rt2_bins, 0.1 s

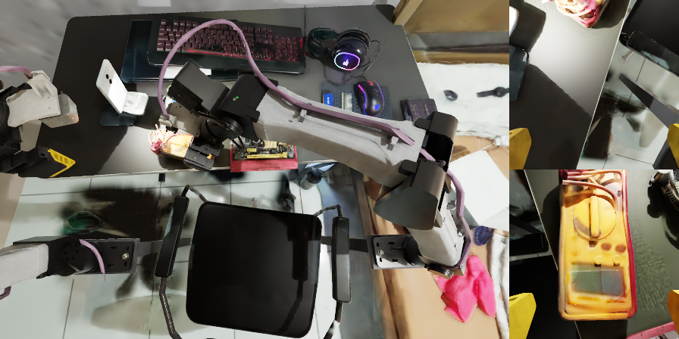R 268 128 84, 13 49 -86, 97 -26 0, 93. L 227 367 187, 8 -23 -97, -93 -38 1, 94. Camera 56 5 547, 29 -2 -96, -1 -100 1

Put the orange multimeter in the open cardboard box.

0 128 129 124 128 128 128 0 128 128 128 128 128 128 0
